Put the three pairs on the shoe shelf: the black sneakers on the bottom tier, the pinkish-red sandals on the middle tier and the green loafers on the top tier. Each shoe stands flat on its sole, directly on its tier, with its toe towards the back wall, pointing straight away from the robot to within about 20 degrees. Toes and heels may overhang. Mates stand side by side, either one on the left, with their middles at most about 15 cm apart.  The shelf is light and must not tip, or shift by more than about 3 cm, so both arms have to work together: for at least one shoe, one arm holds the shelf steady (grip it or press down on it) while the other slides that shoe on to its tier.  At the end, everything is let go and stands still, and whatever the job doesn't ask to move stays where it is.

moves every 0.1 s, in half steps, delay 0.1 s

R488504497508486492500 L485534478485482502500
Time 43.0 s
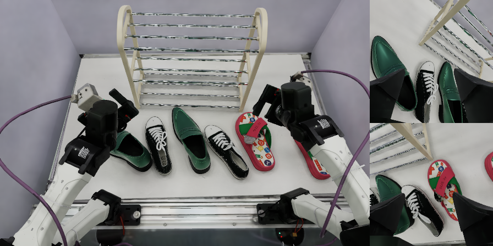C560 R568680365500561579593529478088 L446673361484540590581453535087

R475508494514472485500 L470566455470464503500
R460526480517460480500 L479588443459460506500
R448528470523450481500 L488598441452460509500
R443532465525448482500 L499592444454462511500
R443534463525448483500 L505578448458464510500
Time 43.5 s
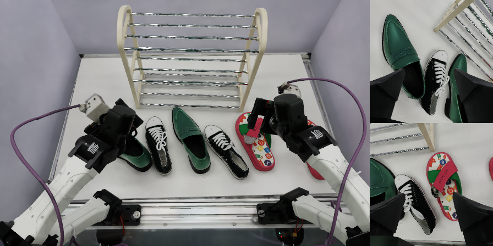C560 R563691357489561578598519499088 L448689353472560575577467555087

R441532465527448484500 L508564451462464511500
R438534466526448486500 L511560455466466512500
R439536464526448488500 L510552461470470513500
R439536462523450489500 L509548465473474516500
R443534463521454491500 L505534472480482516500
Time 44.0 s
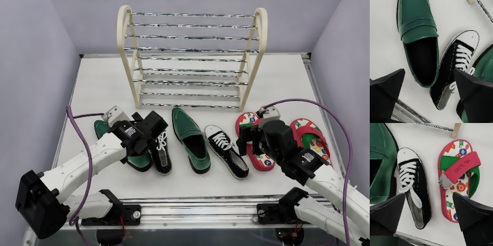C560 R553704346470558575594508532088 L453706345456574551569491572087

R447532466518458492500 L507522479484488513500
R457524473516466496500 L501506488490492508500
R466520479511474499500 L498494493495494505500
R475502492512484503500 L495486497
R481488501511490505500 L495484497
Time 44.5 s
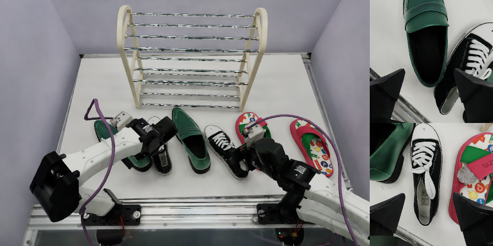C560 R548714339458559569586501551088 L455711343451575545567499575087

R486480507511494507500 L495484497
R487478509511496507500 L495484497
R487480509509496506500 L495486497
R487482509509498506500 L493492496
R490484508507498506500 L495498497
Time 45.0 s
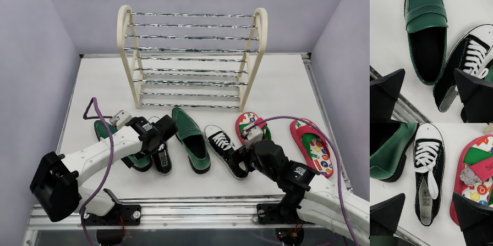C560 R547713339456557569585501553088 L454708343451575544566499575087

R493488504505498503500 L496500499
R496494501
hold
hold
hold
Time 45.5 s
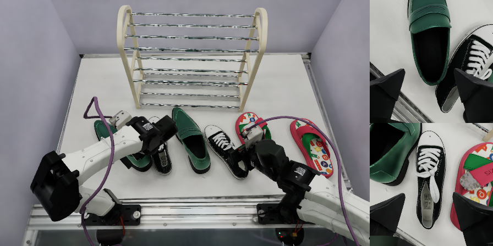C560 R545711340454554570584501554088 L454709342450575543566501575087

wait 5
R497522505
R493542511
R488556516
R484554521
R482538524
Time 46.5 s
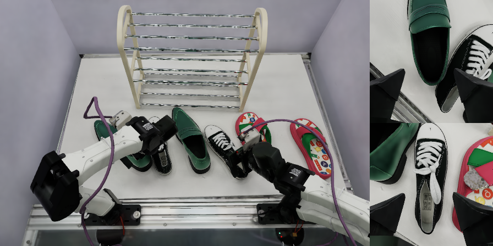C560 R545721340456559568584499554088 L454709343450575543566501575087

R481524528506500508500
R479510528508500510500
R481508526508500508500
R486502521506502508500
R492494516506502508500
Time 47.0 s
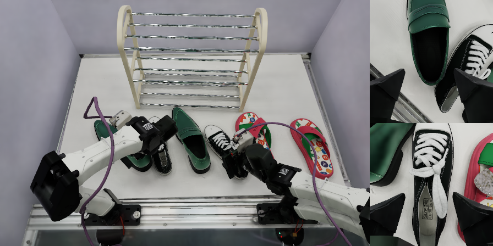C560 R543727342456558568584499555088 L454709343450575543566500575087

R495488513505502505500
R497490512503502505500
R500494508
R500494508
R500496506
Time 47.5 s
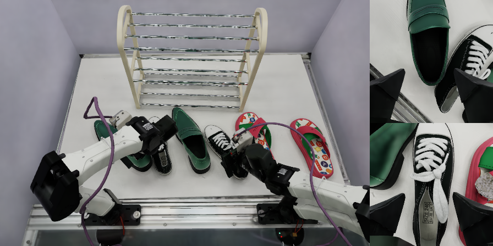C560 R542726343455556570584500554088 L454709343450575544566500575087

R499498504
hold
hold
hold
hold
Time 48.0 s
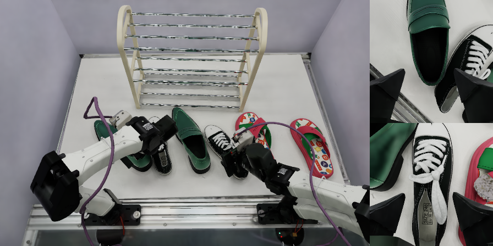C560 R542726343455555570584501554088 L454709343450575544566500575087

hold
R500498502500500500460
R500498502502500500460
R500496502502500500460
R496498499500498502460
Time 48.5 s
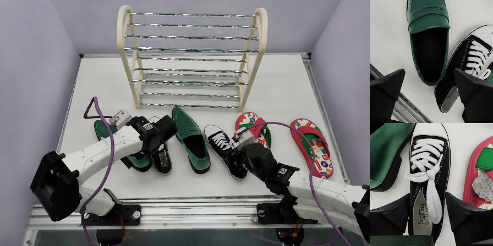C560 R543726344456555570584500554062 L454709343450575544566500575087

R496498499500498502460
R496498499500498502460
R496480501
R496462501
R496438501
R496416501
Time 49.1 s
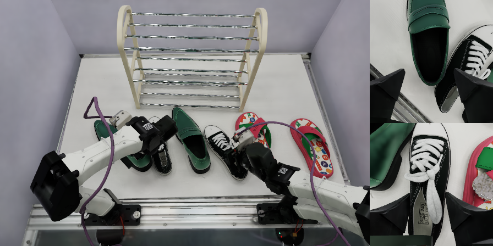C560 R543726342455558568584500555062 L454709343450575544566500575087

R494408507505502505490
R495408511509504506490
R495432511509504506490
R498452510507504504490
R498462510507504504490
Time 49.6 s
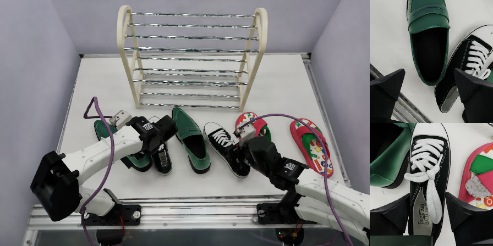C560 R543717342455559567583500556062 L454709343450575544566500575087

R495460513509504506490
R490454516512504509490
R487450519514504512490
R487452519514504512490
R492462516510504509490
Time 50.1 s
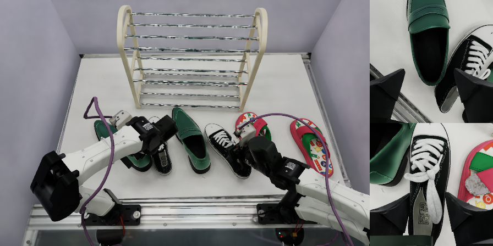C560 R543715342455558568583500555062 L454709343450575544566500575087

R497480512507504504490
R498492508
R499498504
hold
hold
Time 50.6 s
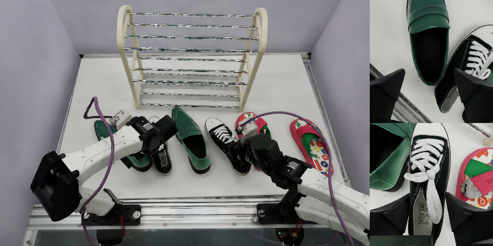C560 R543712344456555570584500554062 L454709343450575544566500575087

R496500501
hold
R498504500
R499506498
R499506498
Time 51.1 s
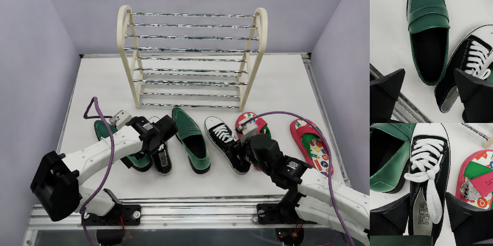C560 R542711344455554571584500554062 L454709343450575544566500575087

R501506496
R501506496
R502504499
R502504499
R500484535506518508490 L493522504
R496462573517534516490 L485542509
R494460606517550516490 L480562514
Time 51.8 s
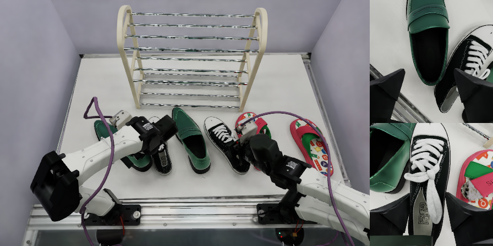C560 R542712346457554572586500551062 L455709344451575545566499575087

R495456627519556515490 L474574514
R498454640519560513490 L478566515
R500458640518562511490 L485558517
R501466638516556508490 L486552513
R499476636513552505490 L487550511
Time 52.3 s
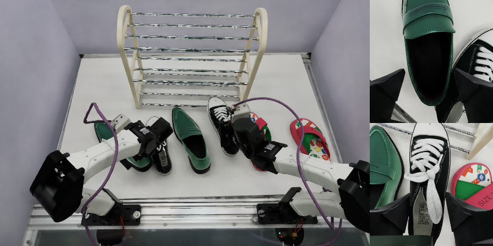C560 R538711368480550584597500523062 L451719346451575545566498575087

R503484630512540503490 L486540505
R508490626508532500490 L489530501
R517486615508524500490 L490522500
R522480611510520502490 L489520495
R524480603512516503490 L485520492495500505500
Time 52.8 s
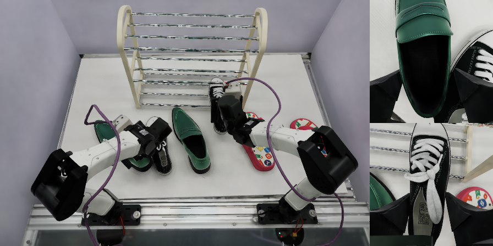C560 R536712390494548588600501506062 L451722348452575546566497575087

R521484596512512503490 L485520492495500505500
R518506568508508500490 L487516493495500505500
R514522545 L493510496
R512534517499500496490 L496504499
R511536505496498493490
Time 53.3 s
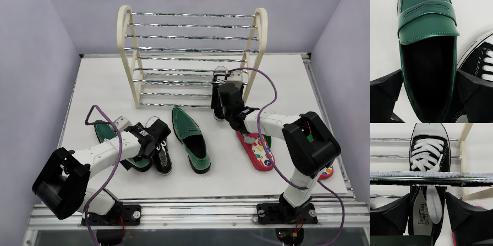C560 R538715402499545589600503499062 L450724347450575544566500575087

R514524501498498493490
R516514502500500494490
R516510500
R517510498
R517512498498500493490
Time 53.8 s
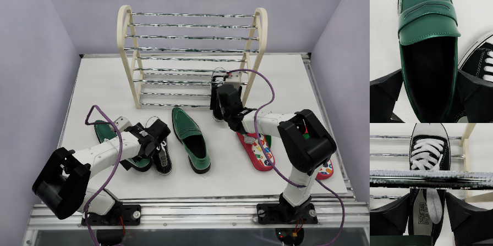C560 R538716403499545589600503500062 L449724347450575544566500575087

R519514497496500493490
R517514496496500493490
R516514496495500495490
R508512494
R503508495
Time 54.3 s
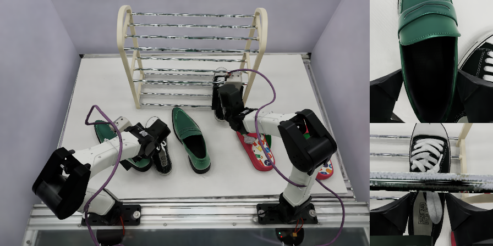C560 R540717403500545589600500499062 L449724347450575544566500575087

R499506496
R499504496
R499502498
R500502498
hold
R500502498500500500525 L500498500502500500492
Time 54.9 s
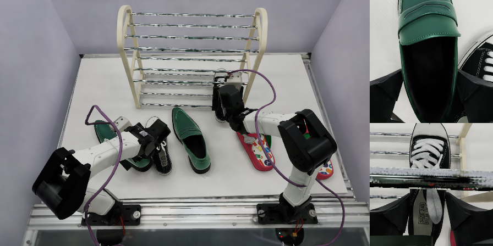C560 R540717403500546589600500500062 L449724347450575544566500575087

R500502498500500500525 L500498498500500500492
R500502498500500500524 L500500498500500500483
R503508495 L500500498500500500483
R504510493495500497500 L500500498500500500483
R504510493495500497500 L499500496500500500483
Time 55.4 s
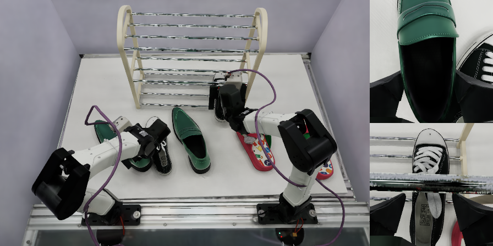C560 R539716404499544590600502500086 L449724347450575545566499575077

R504512493495500497500 L499500496500500502492
R504510493495500497500 L499500496500500502492
R513506466489504493500 L496476501500500502492
R521500441485506492500 L490450506
R524480419487510493500 L477408517508506508490
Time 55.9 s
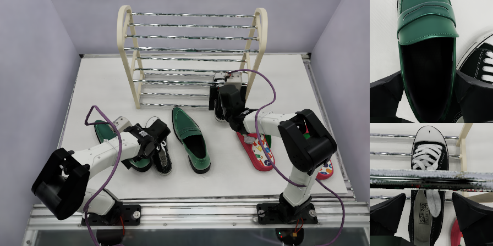C560 R541718401501548588600498499086 L449723346450575544566501575077

R522456413493512496500 L471368532519512515490
R504440400500506500500 L463348549532518522490
R499444388500502500500 L455342557539524532490
R494460375498484501500 L448346561546524540490
R491468370498468501500 L443346564549522545490
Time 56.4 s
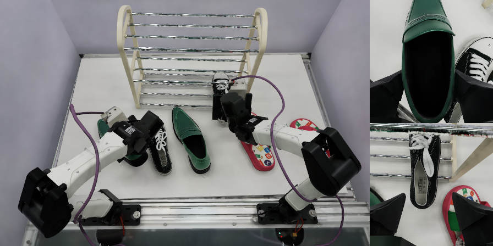C560 R541707383500548588600497502086 L444705349451567556574499567077

R530488382498460501492 L449340566553522544490
R557502397496454501492 L455332571560520540490
R582512417496454501483 L462328571563518536490
R596514435498454501483 L463330567566514535490
R593512449503456503483 L465336559564512534490
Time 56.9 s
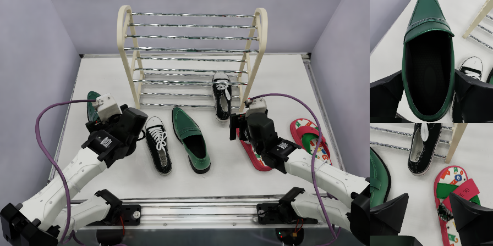C560 R556704365482546587598502520067 L436684355453542578586501552077

R586512453508456502483 L469334556564512532490
R570508458510458500483 L475332551564512526490
R559506461513456499483 L480330547565510518490
R548504463514456495487 L490346541561512511490
R546506464516454494492 L499360537556514508490
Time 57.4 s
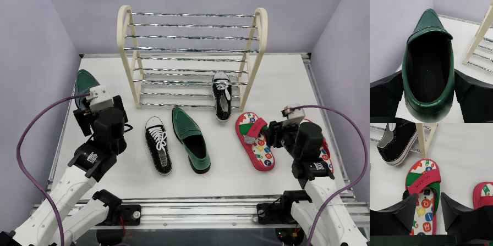C560 R581703359476537590597500526040 L429668361453515587588509546077

R550510463516456492500 L509384531547514501490
R555512462517458490500 L512400526540512496490
R569520462514470495500 L516414520537512491490
R581528465510480502500 L514422518533510490490
R573520471511486507500 L513424516534510488490
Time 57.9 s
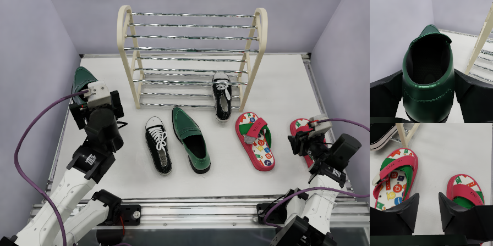C560 R602708353475535590596495529037 L429663362454507589589512545077

R562502482515488508500 L513426516534510488490
R543488494517488506500 L513428516534508488490
R533482500515490506500 L510432511532506487490
R516482502513490507500 L508438508528504486490
R501480504511490507500 L505448505524502487490
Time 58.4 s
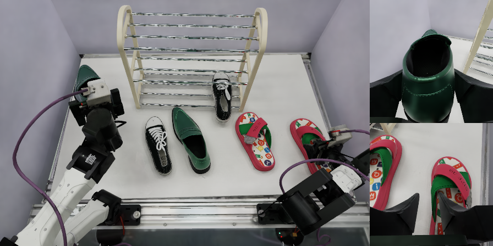C560 R615713349476533591597499526037 L430659364458503591590508542077

R490478506511490507500 L503456503519500488490
R488478507509490506500 L501460502517500490490
R488478505509492506500 L500466502515500491490
R488478505509492506500 L500478500510500494490
R490480506509492506500 L500492500
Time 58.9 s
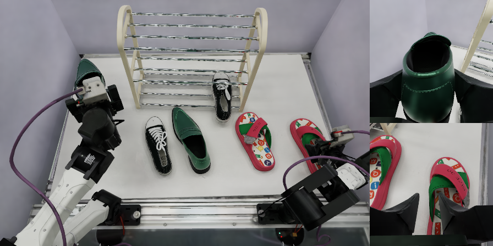C560 R614712349474531591596499528037 L430653365458497591591501542077

R493486504505494505500
R495494503503498505500 L500506500
L500506500
L500506500
L500506500
